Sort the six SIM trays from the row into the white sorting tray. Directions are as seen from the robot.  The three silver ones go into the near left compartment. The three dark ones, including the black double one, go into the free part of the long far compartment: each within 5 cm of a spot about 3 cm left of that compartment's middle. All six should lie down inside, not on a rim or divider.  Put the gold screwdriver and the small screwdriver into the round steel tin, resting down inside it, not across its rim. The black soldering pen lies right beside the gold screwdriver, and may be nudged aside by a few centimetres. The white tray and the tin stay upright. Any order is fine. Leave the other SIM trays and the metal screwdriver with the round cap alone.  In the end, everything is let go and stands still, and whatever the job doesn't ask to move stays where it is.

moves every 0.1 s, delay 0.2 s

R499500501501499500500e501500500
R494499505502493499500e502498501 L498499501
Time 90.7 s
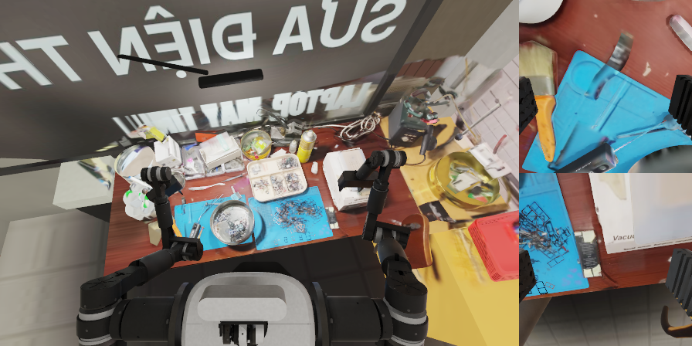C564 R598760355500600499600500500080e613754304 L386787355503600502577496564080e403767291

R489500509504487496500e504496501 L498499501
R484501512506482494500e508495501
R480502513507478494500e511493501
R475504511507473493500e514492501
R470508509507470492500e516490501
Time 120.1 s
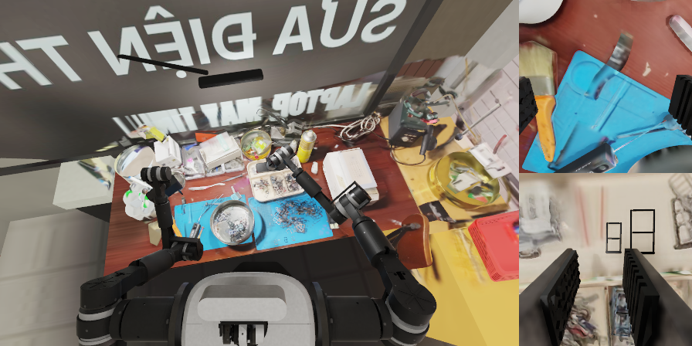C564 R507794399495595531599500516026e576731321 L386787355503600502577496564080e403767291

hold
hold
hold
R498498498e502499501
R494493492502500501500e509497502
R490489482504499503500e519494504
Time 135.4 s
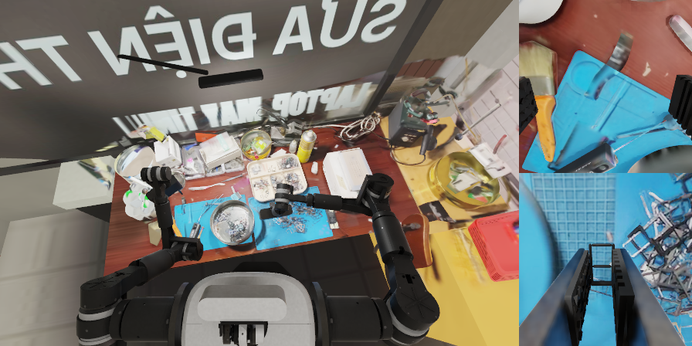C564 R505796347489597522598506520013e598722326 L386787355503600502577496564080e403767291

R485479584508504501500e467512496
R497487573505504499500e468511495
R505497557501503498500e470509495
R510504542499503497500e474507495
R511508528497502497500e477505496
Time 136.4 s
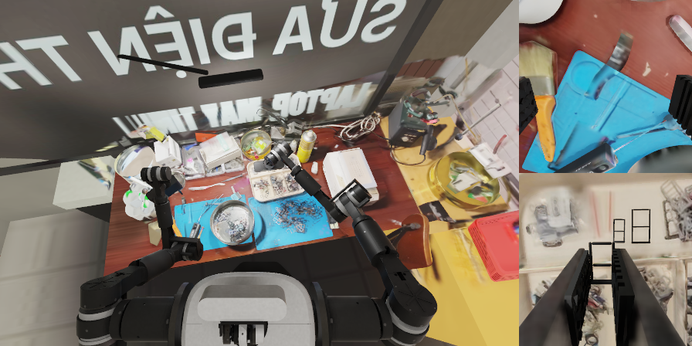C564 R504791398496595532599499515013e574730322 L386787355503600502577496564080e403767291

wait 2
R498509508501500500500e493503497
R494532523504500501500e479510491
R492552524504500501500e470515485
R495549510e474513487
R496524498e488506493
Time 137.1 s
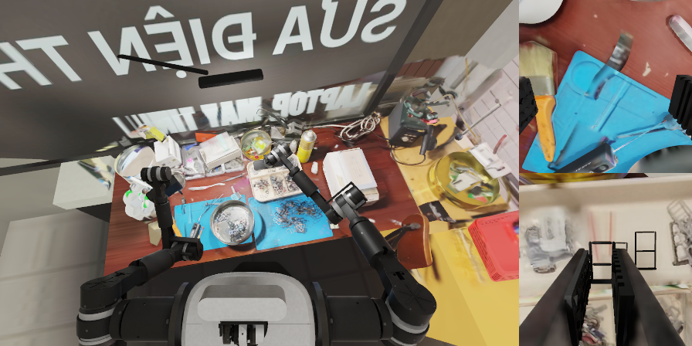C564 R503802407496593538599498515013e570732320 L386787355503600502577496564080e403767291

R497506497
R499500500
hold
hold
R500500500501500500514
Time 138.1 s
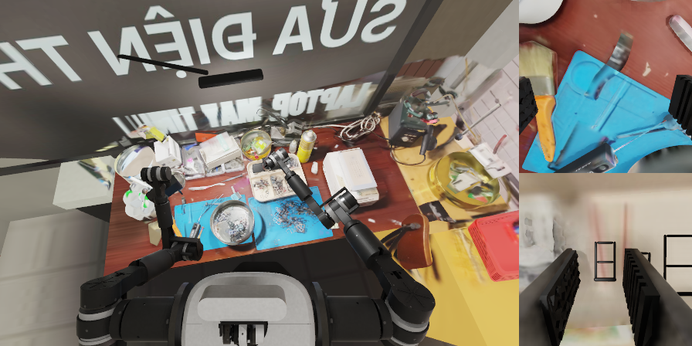C564 R501808407495593537599499516027e565734317 L386787355503600502577496564080e403767291

hold
R500491497e504497503
R501473488497500500500e514493508
R504462480495499499500e520488511
R505469483497499498500e518490510
R503486494e509495504
R501496501
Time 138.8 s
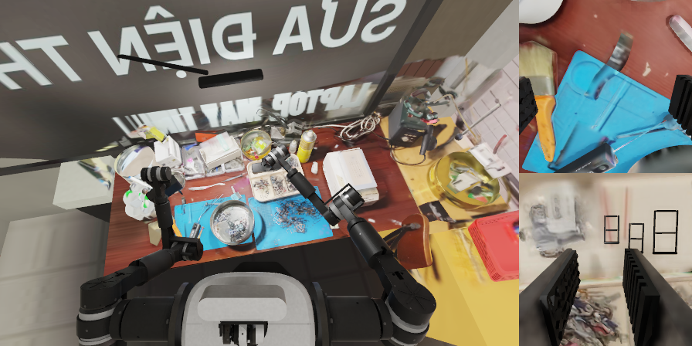C564 R501796399495595531599499516027e569732320 L386787355503600502577496564080e403767291

hold
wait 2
R498499498e503501500
R491495489501500502500e507501501
R482491475502500504500e514501502
R479491459501499504500e519500503
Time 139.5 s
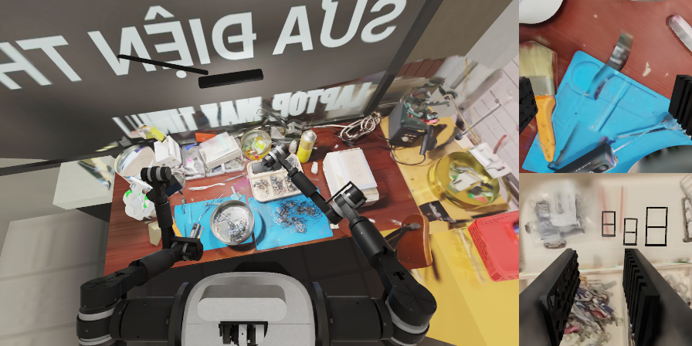C564 R499795396495595532599500516027e573731321 L386787355503600502577496564080e403767291

R480496440498497504500e523499503
R484504421495496503500e526498504
R497514404492495500500e528496504
R513521392490495498500e529495504
R531525389488496495500e529495503
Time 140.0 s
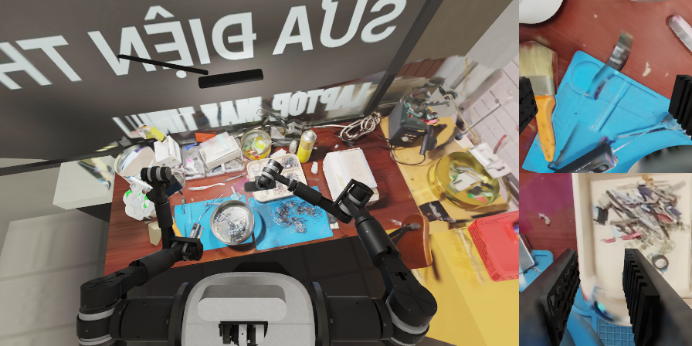C564 R490795359487596524598509518027e583730322 L386787355503600502577496564080e403767291

R544525393487496492500e525494502
R549520409488496491500e521494502
R545514430491497492500e516495501
R529507461495499494500e509497501
R512502486498499498500e503499500
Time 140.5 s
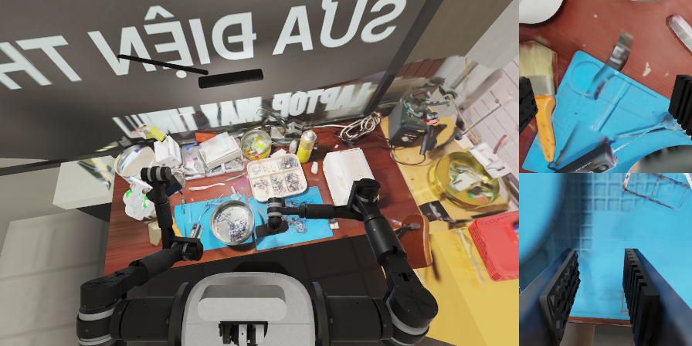C564 R510806308498600502598501521027e595728323 L386787355503600502577496564080e403767291

R502501498
hold
hold
hold
R500503500e499502499
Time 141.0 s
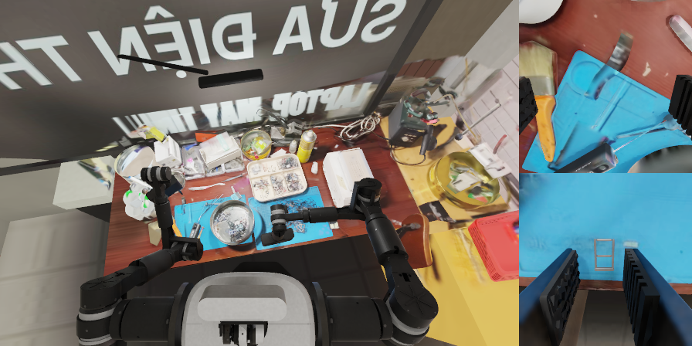C564 R514807304500600500598500522027e597728323 L386787355503600502577496564080e403767291

R501510500e499505498
R501512500e499505497
R501506500e499503498
hold
hold
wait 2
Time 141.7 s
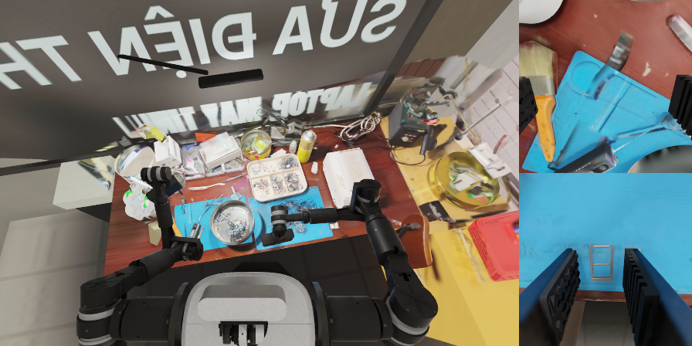C564 R514810304500600500598500522027e597729323 L386787355503600502577496564080e403767291

R500502500
R499504500
R500503500
R500501499
R500501500
R500502500
R500501500500501499492
R500500500500501499492
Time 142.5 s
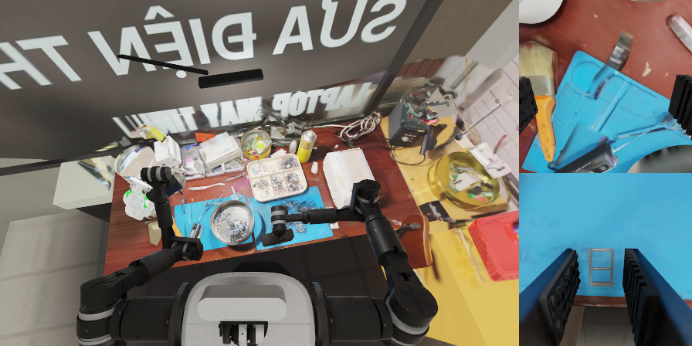C564 R514811304500600500598500522027e597729322 L386787355503600502577496564080e403767291

R498499499500500500487
R499499500500500500489
R500500500500500500495
hold
hold
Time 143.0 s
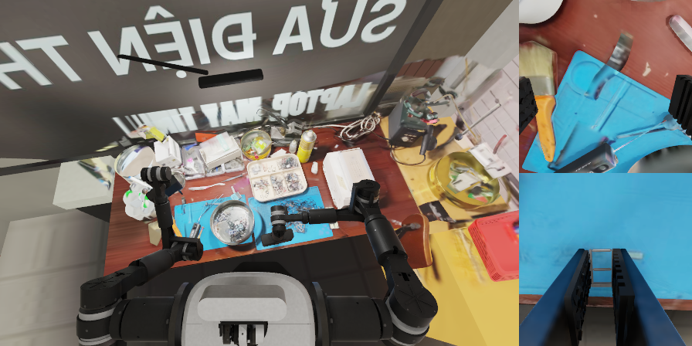C564 R514811304501600500598499522013e597729323 L386787355503600502577496564080e403767291

R500494500500500500505
R500488500
R500486500
R499485501
R499488501
R499495501
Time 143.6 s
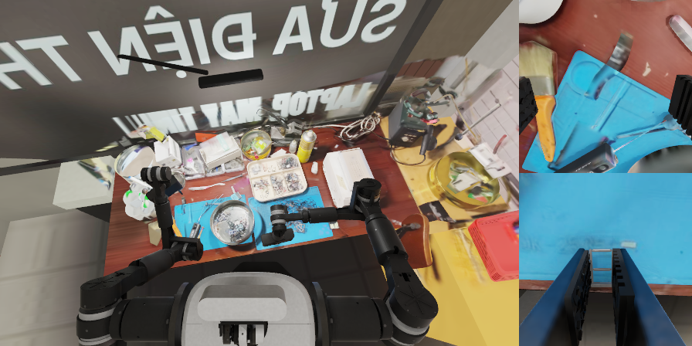C564 R514806304501600499598499522013e597727323 L386787355503600502577496564080e403767291

hold
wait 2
R497498506501500501500e499500500
R487496521503500502500e494500500
R474492541505500502500e486501500
R466487558506500502500e478502500
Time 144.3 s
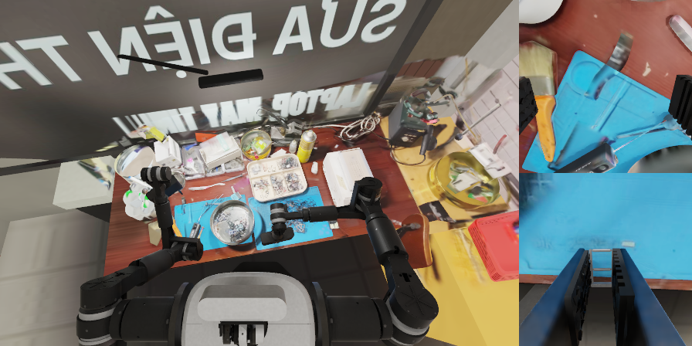C564 R512804308500600501598500521013e595726324 L386787355503600502577496564080e403767291

R462483569506501503500e474502500
R464480575506502502500e471501499
R470479574504502501500e467500499
R477480568e467499498
R486484559499501500500e467498497
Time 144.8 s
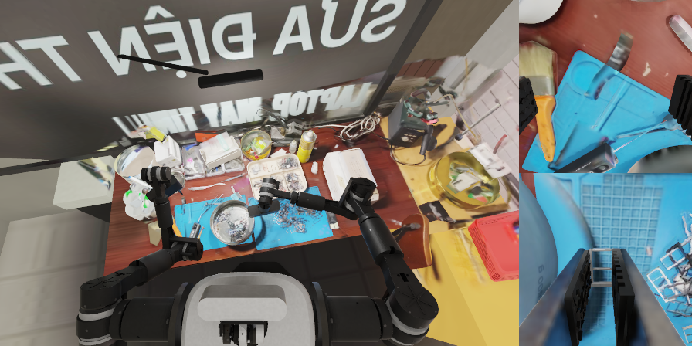C564 R495795346497599513598500522013e582726324 L386787355503600502577496564080e403767291

R492490548496501499500e467498496
R495495534494500498500e468497496
R498500522493499499500e472496496
R499503512492498499500e478497496
R500504505493499499500e482497497
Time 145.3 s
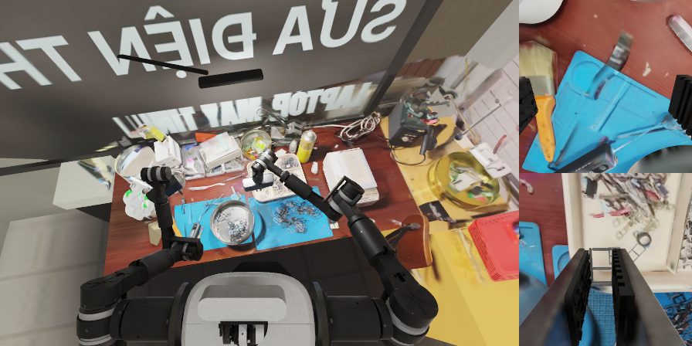C564 R492791370500600507597498523013e568725322 L386787355503600502577496564080e403767291

R499503500496500500500e490498498
Re497500499
hold
hold
hold
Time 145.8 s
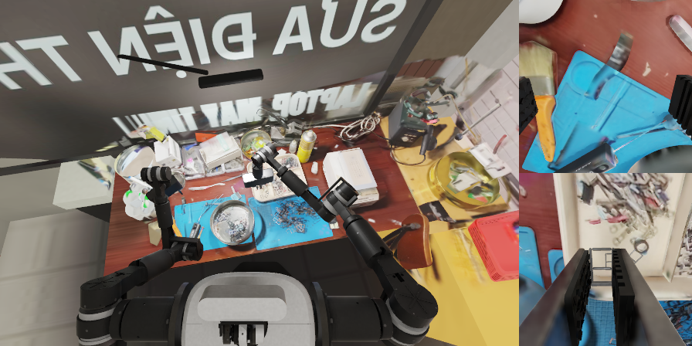C564 R493792372501600500597499524013e561726320 L386787355503600502577496564080e403767291

hold
R498518503500501500500e494506496
R498552506500503500500e486516487
R499558500499503500500e485519485
R500531494e493511492
R499508496
hold
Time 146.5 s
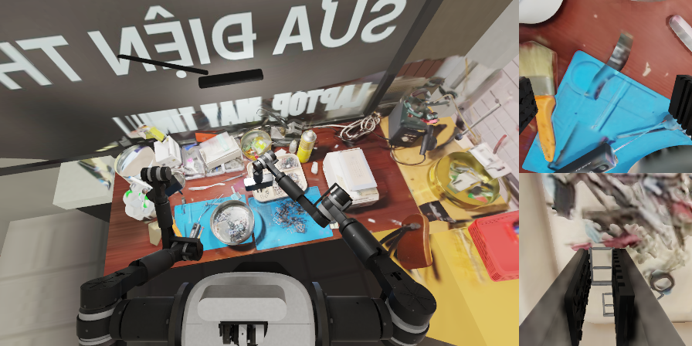C564 R493810373502600500598498521013e557730317 L386787355503600502577496564080e403767291

hold
hold
hold
R500499500500500500514 L500500500500500500460
R500498500500500500508 L500500500500500500460
L500500500500500500464
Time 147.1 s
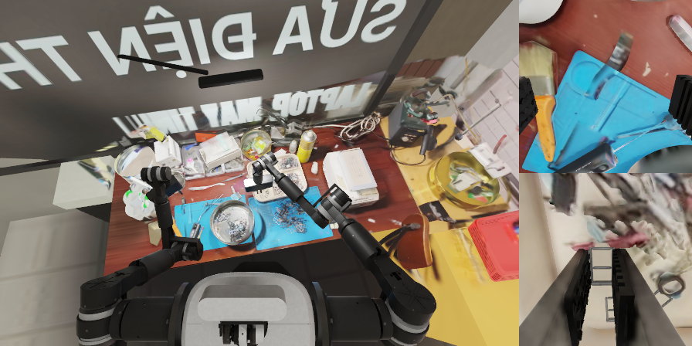C564 R493810373502600500598498521021e557730317 L386787355503600502577496564064e402767291

L500500500500500500482e494502499
L500500500500500500492e494502499
hold
hold
hold
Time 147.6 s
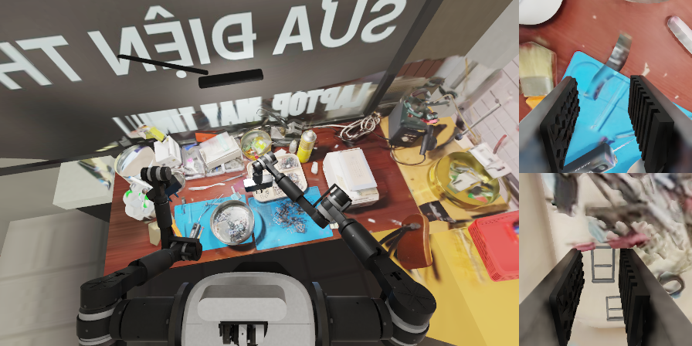C564 R493810373502600500598498521021e558730318 L386787356503600502577496564029e401767291

hold
R503491503500501501500e505498503
R511468507e518492510
R521444510501501501500e530484518
R528434509e538479521
R531440503502499499500e536478518
R523461500e524484511
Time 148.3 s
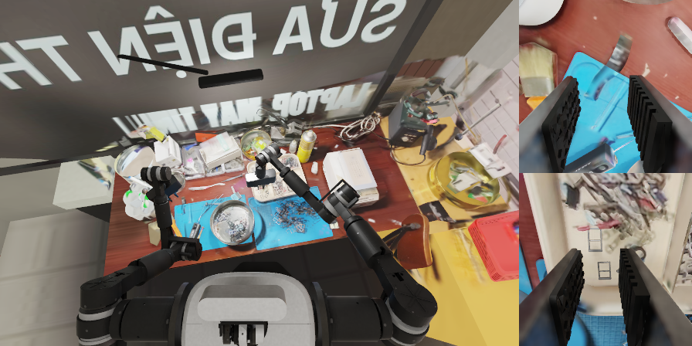C564 R498789373499600499598501521021e565726322 L386786356503600502577496564029e401767291

R510485502e509493505
R503497502
hold
hold
hold
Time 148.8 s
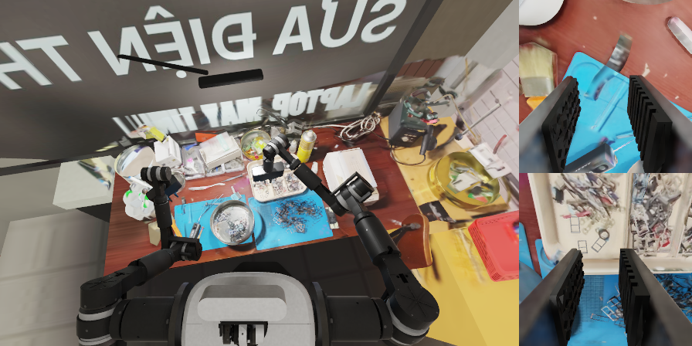C564 R504779374500600500598500522021e574721326 L386786356503600502577496564029e401767292

L503500505501503500500e499499501
L514498520503512500500e497496507
L530495538506524500500e494492514
L546492550509534501500e492487520
L559492555510541502500e490483525
L571495553509546502500e489479529
L578501546508549502500e489475531
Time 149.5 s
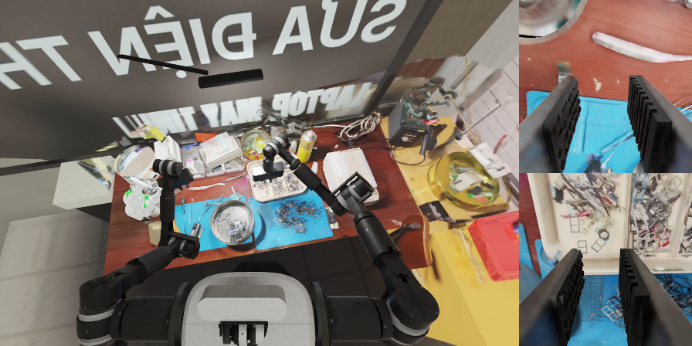C564 R504779374500600500598500522021e574721326 L406785376507599513598491518029e398762299

L577507533506548503500e488473531
L571515522505546503500e489471530
L560522513503542503500e490470528
L546526507502536504500e491470526
L529528504501531504500e492471523
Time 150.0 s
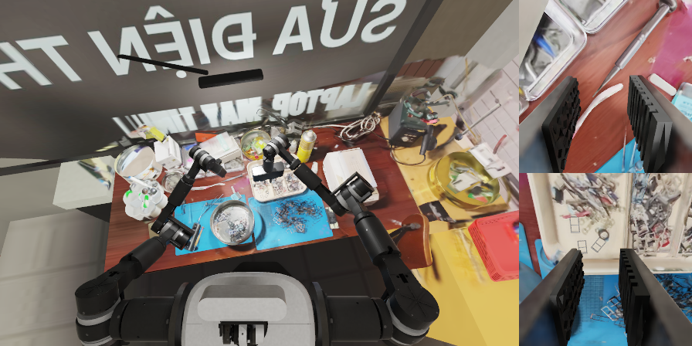C564 R504779374500600500598500522021e574721326 L446791392518597513574495433029e392749313

L516529503501525504500e493474518
L506524503501518503500e494479514
L499518503500512503500e496484510
L497510503500506502500e498490506
L498503502e499496503
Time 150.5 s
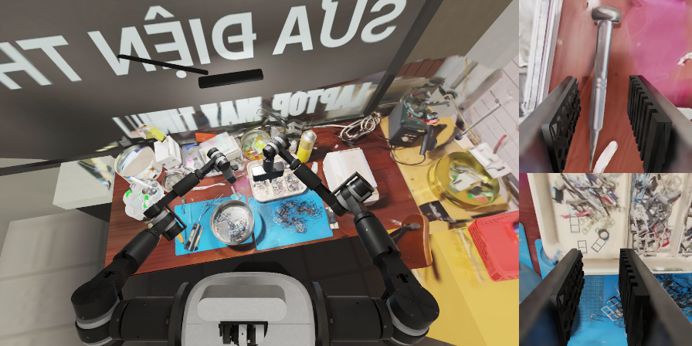C564 R504779374500600500598500522021e574721326 L456805393518598506539499408029e389738322

hold
hold
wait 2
L501506500500502500500
L502512501500504500500
L502514500500504500500
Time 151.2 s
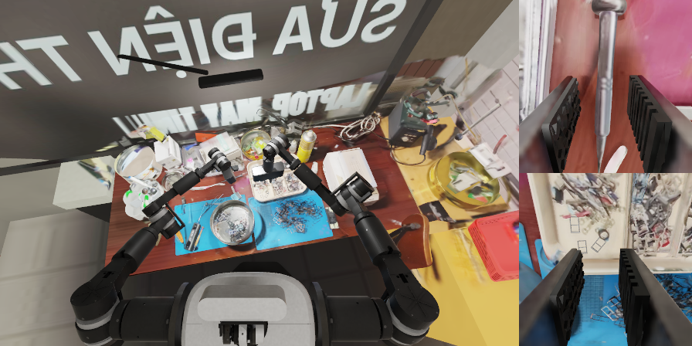C564 R504779374500600500598500522021e574721326 L455806394517598506536500407029e389736323

L501509500e509507496
L500507500e509507495
L503508498
L501505499500501500471
L500502499500501500471
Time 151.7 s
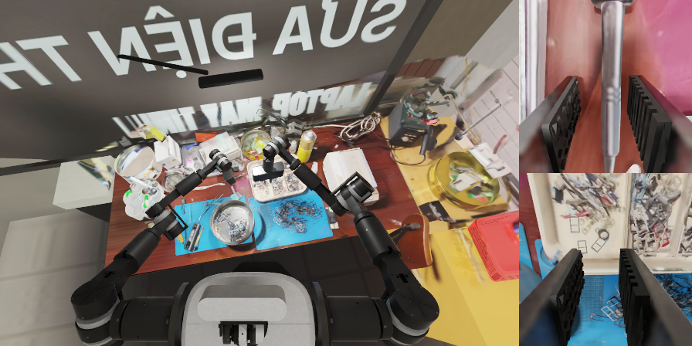C564 R504779374500600500598500522021e574721326 L456811394517598506532500405029e391738322

L500500500500500500488
L500500500500500500489
L500500500499500500489
L500500500499500500489
L500494500
L500488500
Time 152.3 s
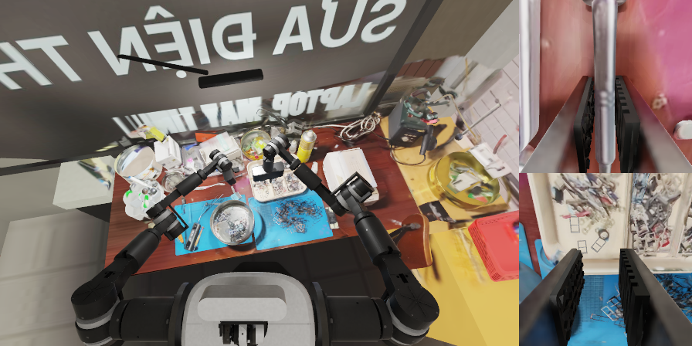C564 R504779374500600500598500522021e574721326 L456811394517598506532500405012e392738322

L500486501
L500486501
L500486500
L500485501
L500485501
